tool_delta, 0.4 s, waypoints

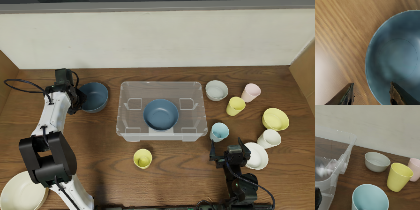R 268 701 231, -2 8 100, 97 -23 3, 93. L -361 759 426, -21 92 34, 56 -17 81, 37. Camera 883, 1 87 49, 100 -1 0

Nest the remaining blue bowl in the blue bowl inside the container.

R500500500 L494495554500500500501
